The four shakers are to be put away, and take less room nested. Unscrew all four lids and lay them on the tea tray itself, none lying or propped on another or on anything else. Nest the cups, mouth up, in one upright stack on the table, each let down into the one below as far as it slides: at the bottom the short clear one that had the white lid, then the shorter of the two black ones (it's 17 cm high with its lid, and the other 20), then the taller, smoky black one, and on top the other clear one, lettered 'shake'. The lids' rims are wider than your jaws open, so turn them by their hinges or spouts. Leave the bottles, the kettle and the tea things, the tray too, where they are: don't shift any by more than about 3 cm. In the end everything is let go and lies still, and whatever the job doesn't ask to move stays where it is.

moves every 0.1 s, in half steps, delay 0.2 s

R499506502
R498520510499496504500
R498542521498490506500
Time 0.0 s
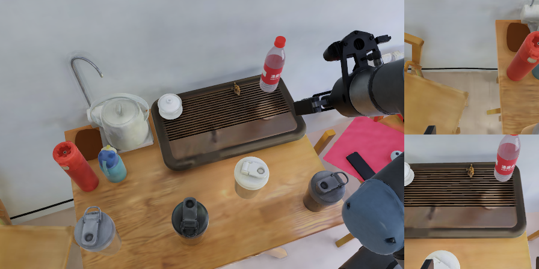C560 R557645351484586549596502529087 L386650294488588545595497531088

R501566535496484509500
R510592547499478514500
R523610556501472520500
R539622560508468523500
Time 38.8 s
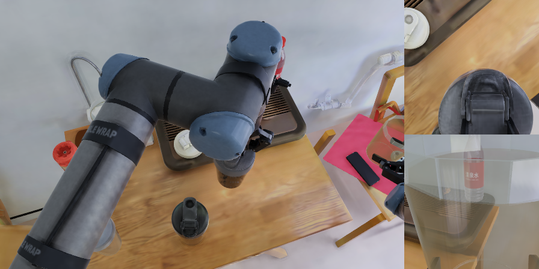C560 R619702356442534574579500562078 L516664334500600500593500462034

R307580549499440497490
R253600543500426500490
R294582531500438500490
R263592512500430500490
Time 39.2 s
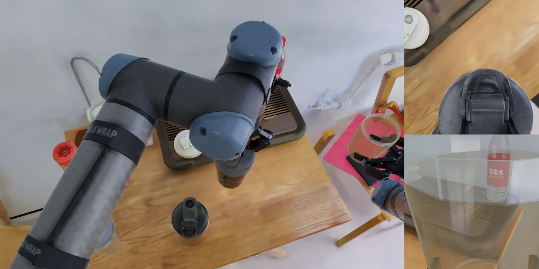C560 R605708361431535564568500573078 L516664334500600499593500462034

R238602487500422500490
R287582483500436500490
R259594457500428500490
R247598428500422500490
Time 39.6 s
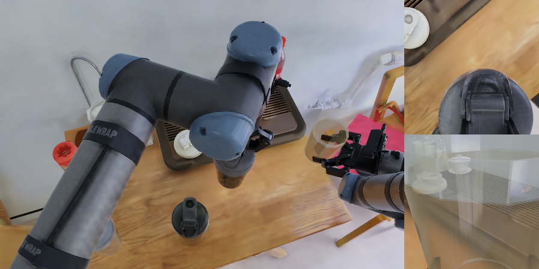C560 R576720363416535541544500590078 L516664334500600499593500462034

R298580435500436500490
R284586409500430500490
R289586387502428501490
R290588366501426503490
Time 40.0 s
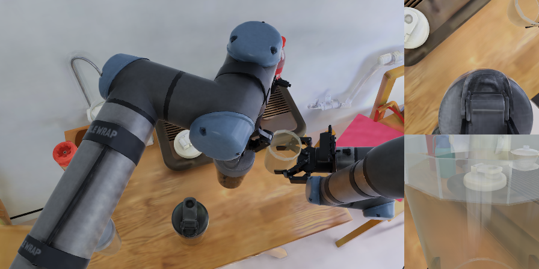C560 R548731357407535514516500599078 L516664334500600499593500462034

R339568390501442503490
R362562388499446502490
R389550399499454502490
R414540417500464500490
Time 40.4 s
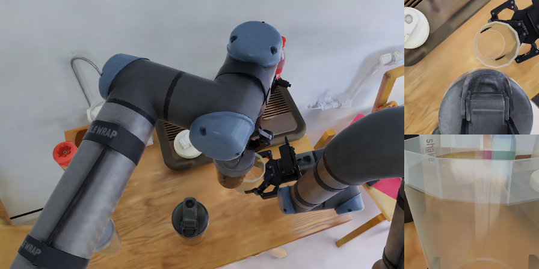C560 R525740344407535488487500599078 L516664334500600499593500462034

R442528441500474500490
R465516463500484500490
R482508480500492500490
R491504490
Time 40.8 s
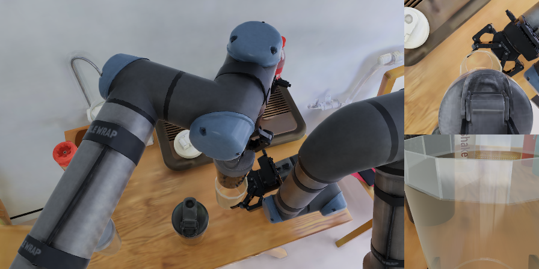C560 R514745334410534473472500596078 L516664334500600499593500462034

R496502494
R499502497
hold
hold
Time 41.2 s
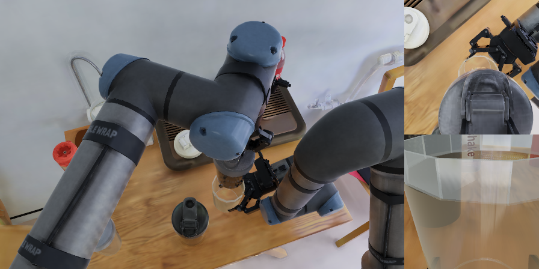C560 R512746333411534471469500595078 L516664334500600499593500462034

L500512500
L500524500
L500536500
L500542500
L499544502
L499546502
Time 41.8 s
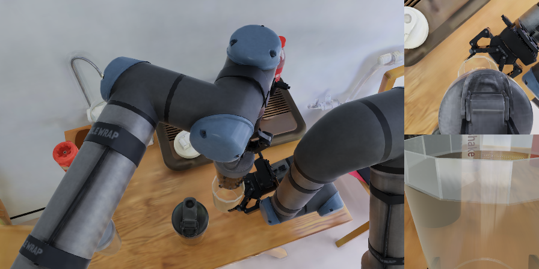C560 R512746332411534471469500595078 L516667334500600499593500462034

L499546502
L497546501
L498548499
L498548499
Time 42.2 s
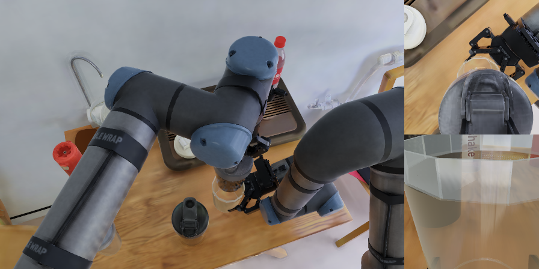C560 R512746332411534471469500595078 L516672334500600499593500462034

L500548500
L500548500
L500548500
L500548500
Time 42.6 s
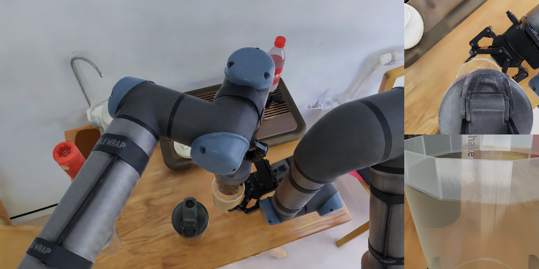C560 R512746332411534471469500595078 L516678334500600499593500462034

L500548500
L500550500
L500550500
L500552500
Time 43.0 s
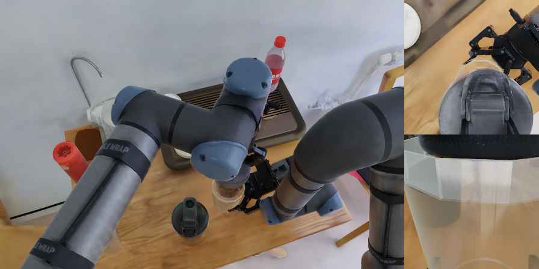C560 R512746332411534471469500595078 L516683334500600500593500462034

L500552500
L500552500
L500552500
L500552500
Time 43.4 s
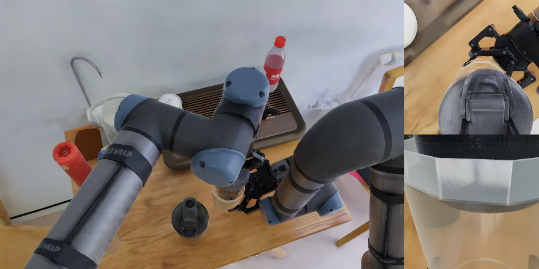C560 R512746332411534471469500595078 L516689334500600500593500462034

L500552500
L500552500
L500546500
L500540500
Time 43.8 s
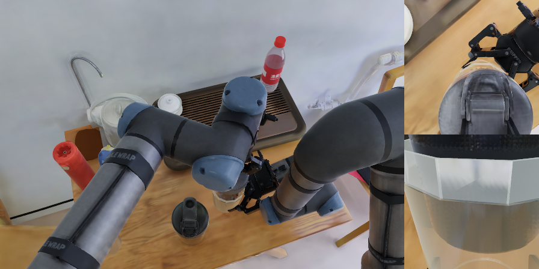C560 R512746332411534471469500595078 L516695334500600500593500462034

L500532500
L500526500
L500518500500452500490
L500512500500406500490
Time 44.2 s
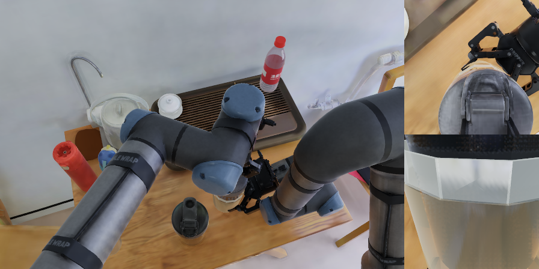C560 R512746332411534471469500595078 L516700334500600500593500462034

L498508499500360500490
L498506499500330500490
L498504499500314500490
L498504499500306500490
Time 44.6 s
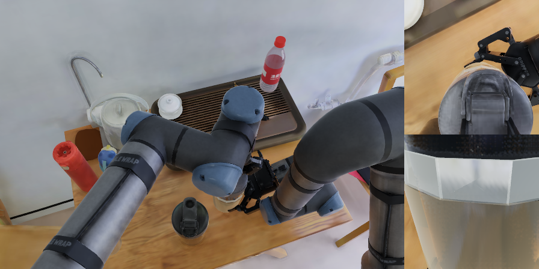C560 R512746332411534471469500595078 L516701334500600500600500493034

L498502499500300500490
L498502499500292500490
L498498499500332500490
L498494499500372500490
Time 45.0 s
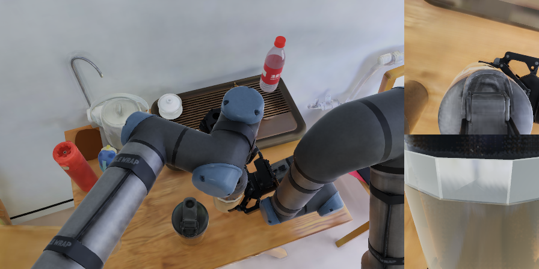C560 R512746332411534471469500595078 L516701334500600500581500559034

L498480499500414500490
L498466499500452500490
L500436500500476500490
L500414500500488500490
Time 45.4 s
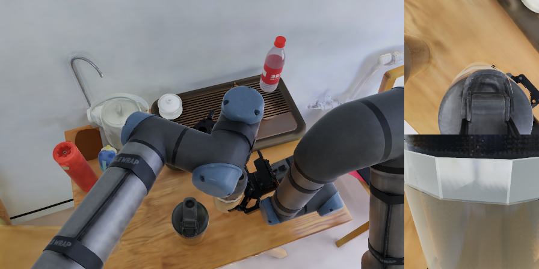C560 R512746332411534471469500595078 L516701334500600500536500593034

L517400534500512500490
L535394570500530500490
L550394603500548500490
L561398623500558500490
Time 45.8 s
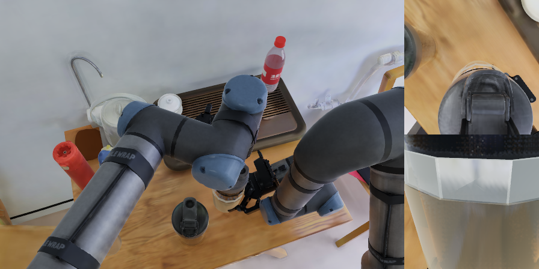C560 R512746332411534471469500595078 L516691335500600500531500595034

L551424600500548500490
L537448570500534500490
L521472538500520500490
L512488520499510502490
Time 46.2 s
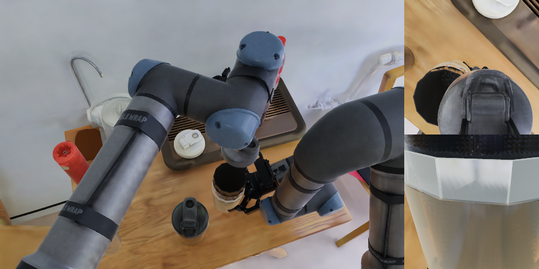C560 R512746332411534471469500595078 L522679348500600500549500587034

L505496509
L503500503
hold
hold
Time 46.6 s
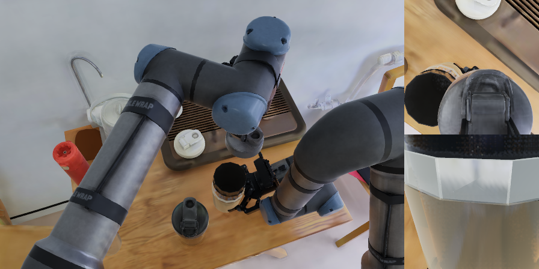C560 R512746332411534471469500595078 L524677352500600500555500584034

hold
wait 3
L505508510501502498490
L520528542501508498490
L541560587501516498490
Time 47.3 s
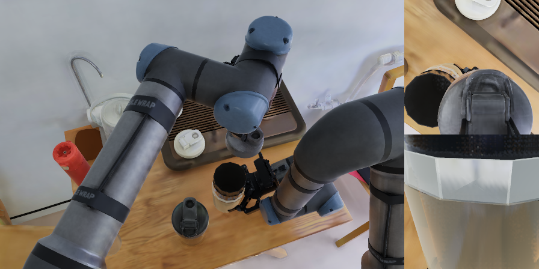C560 R512746332411534471469500595078 L524677352499600500555500583034

L563604634500526500490
L582648670500534500490
L567628640500528500490
L573656647500532500490
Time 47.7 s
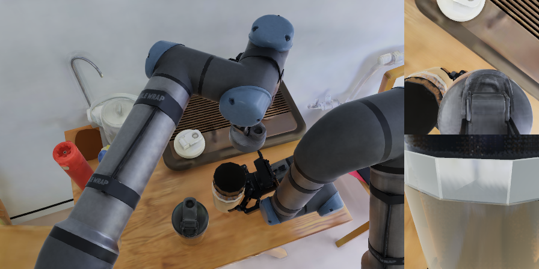C560 R512746332411534471469500595078 L528683360500600500560500580034

L572678644500532500490
L573696643500534500490
L566694627500534500490
L550662597500528500490
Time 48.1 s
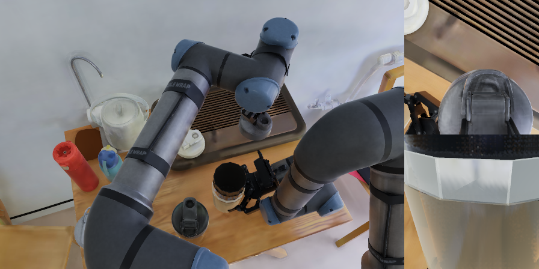C560 R512746332411534471469500595078 L537702379500600500570500572034

L533612563500520500490
L520568536500512500490
L510536519
L505518509
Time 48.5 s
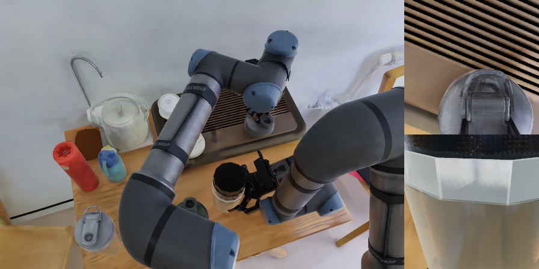C560 R512746332411534471469500595078 L544722391500600500578500563034

L502508505
L501504503
hold
hold
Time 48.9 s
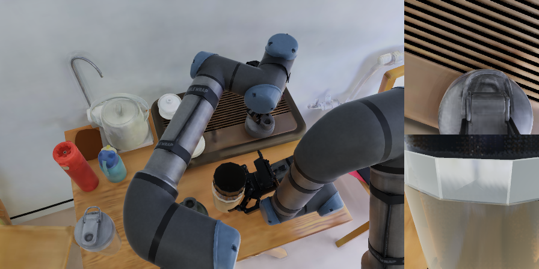C560 R512746332411534471469500595078 L545725393500600500579500562034

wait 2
L500504500
L500510500
L500510500500500500524
L499510497500500500524
L499506497500500500525
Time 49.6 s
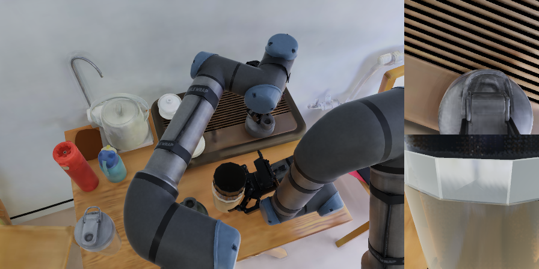C560 R512746332411534471469500595078 L545725393500600500579500561034

L499502497500500500525
L501468498500500500519
L500434500
L480410464500516500500
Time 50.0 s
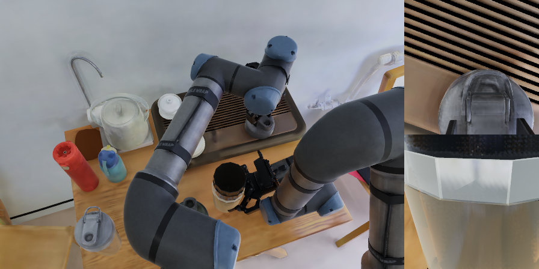C560 R512746332411534471469500595078 L545727393500600500579500561057

L460396433500532500500
L439394399500548500500
L425392378500558500500
L438418400500546500500
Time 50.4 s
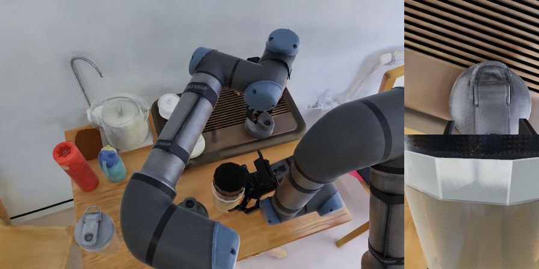C560 R512746332411534471469500595078 L543718390500600500582500557058

L456444427500532500500
L472468457500518500500
L485484479500508500500
L491490490
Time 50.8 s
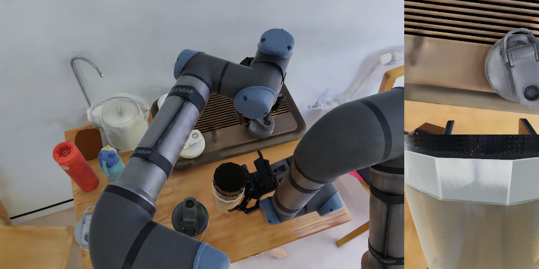C560 R512746332411534471469500595078 L536708378500600500592500539058

L495494496
L496496499
hold
hold
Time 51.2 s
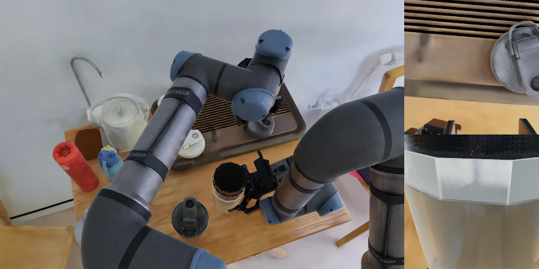C560 R512746332411534471469500595078 L535706376500600500593500537058

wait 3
L497496497
L488484482500504500500
L469468460500508500500
L445448431500514500500
L423432401500520500500
L403422369500524500500
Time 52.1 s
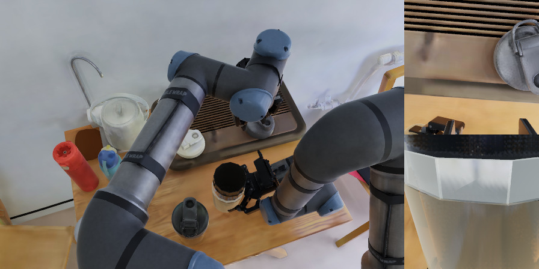C560 R512746332411534471469500595078 L533704374500600500593500536058

L388420338500528500500
L374426311500530500500
L368440289500532500500
L399460331500524500500
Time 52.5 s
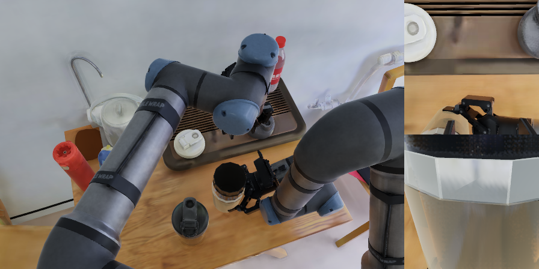C560 R512746332411534471469500595078 L522695360500600500596500527058

L398476322500524500500
L400492317500524500500
L398504305500526500500
L400516302500526500500
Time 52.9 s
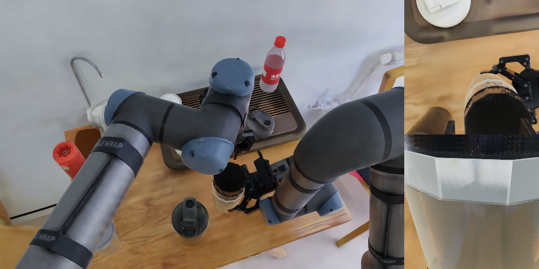C560 R512746332411534471469500595078 L509689338500600500599500516058

L410526314500524500500
L427530342500520500500
L446528380500516500500
L466520422500510500500
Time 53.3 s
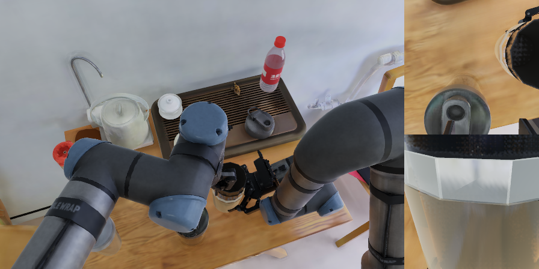C560 R512746332411534471469500595078 L497690315500600500600500506058

L480514453498506499500
L490508477
L494506487
L498504493
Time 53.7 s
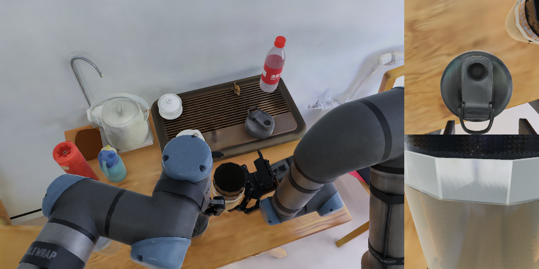C560 R512746332411534471469500595078 L492692304500600500600500501058

L500504496
hold
hold
hold
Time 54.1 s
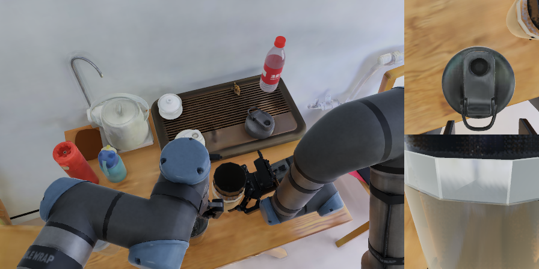C560 R512746332411534471469500595078 L491693303500600500600500501058

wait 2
L498510506
L496520511
L495530517
L494536521
L493540523
L493542523
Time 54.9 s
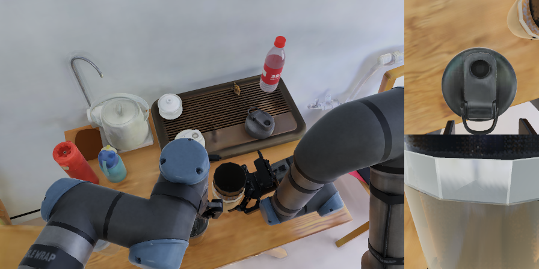C560 R512746332411534471469500595078 L491695304500600500600500501058

L493544523
L496544522
L496546520
L498546521
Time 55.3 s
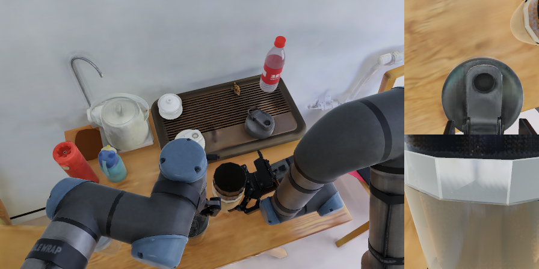C560 R512746332411534471469500595078 L490699306500600500600500501058

L499538514502500501492
L498528510502500501492
L500520506500500500460
L499512504500500500460
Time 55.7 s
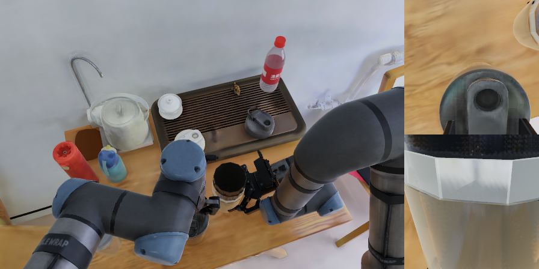C560 R512746332411534471469500595078 L490704308500600500600500501058

L499506502500500500460
L499504502500500500460
L499502502500500500464
L499500502500500500467
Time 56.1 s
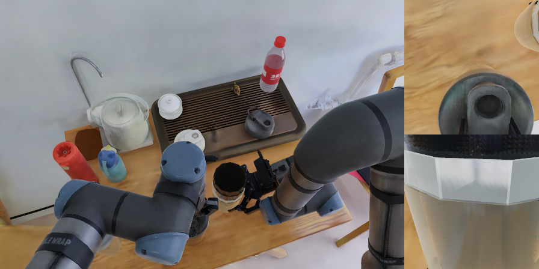C560 R512746332411534471469500595078 L490706309500600500600500501035

L500456500500500500467
L500414500500500500467
L500370500500506500490
L501340503500512500490
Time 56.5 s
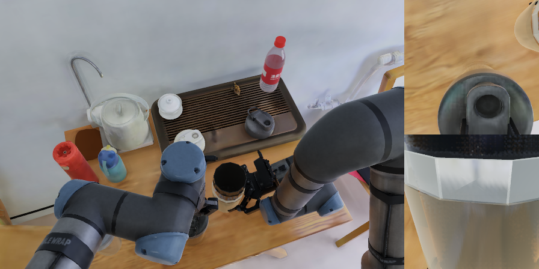C560 R512746332411534471469500595078 L490705309500600500600500501034

L500326500500520500490
L500320500500524500490
L500360500502518501490
L511366511502520501490
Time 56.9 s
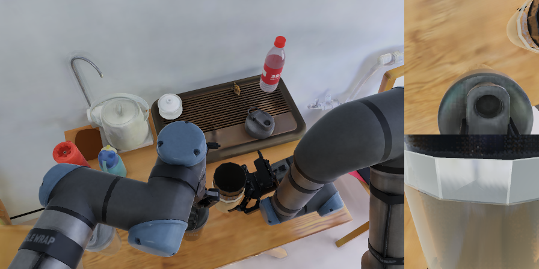C560 R512746332411534471469500595078 L490689309500600499600500497034

L522372521502520501490
L545378544502522501490
L567386565500524500490
L581396577500526500490
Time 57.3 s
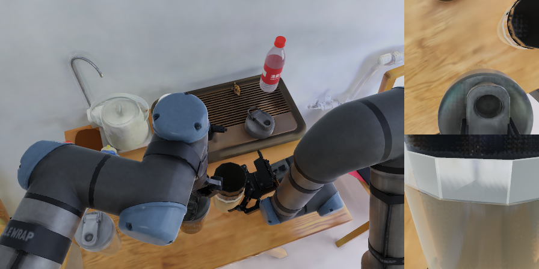C560 R512746332411534471469500595078 L491672310500600500599500488034

L590404587500526500490
L594410589500526500490
L596414589500526500490
L596416589500526500490
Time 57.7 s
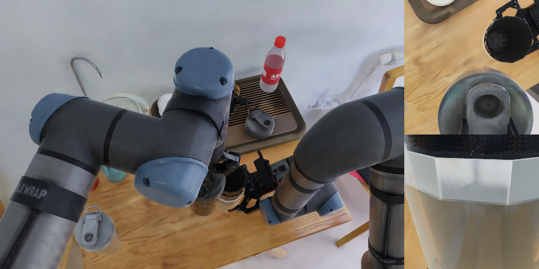C560 R512746332411534471469500595078 L499659319500600500598500478034

L596418589500528500490
L572438567500522500490
L551458546500514500490
L528476526500508500490
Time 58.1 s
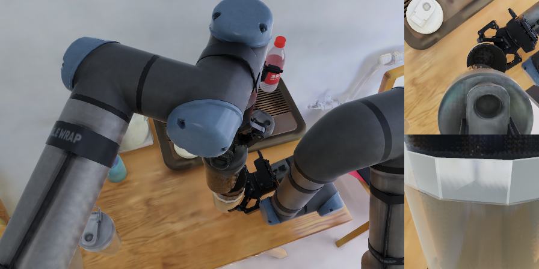C560 R512746332411534471469500595078 L511649330500600500595500467034

L515488512
L509494506
L506496502
hold
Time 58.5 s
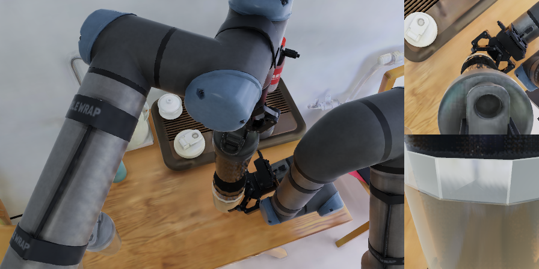C560 R512746332411534471469500595078 L515645334500600500593500463034

hold
hold
hold
hold
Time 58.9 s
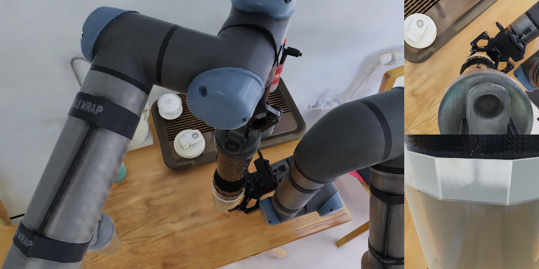C560 R512746332411534471469500595078 L516644334500600500593500463034

L498512499
L497524501500496500490
L499536502
L499540502500492500490
L499544502500492500490
L499546502500492500490
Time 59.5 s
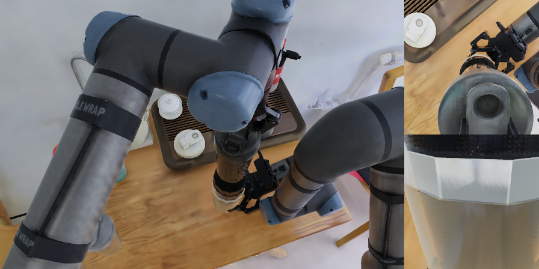C560 R512746332411534471469500595078 L516647334500600499593500463034

L499536502500494500490
L500536500
L500536500
L498540499
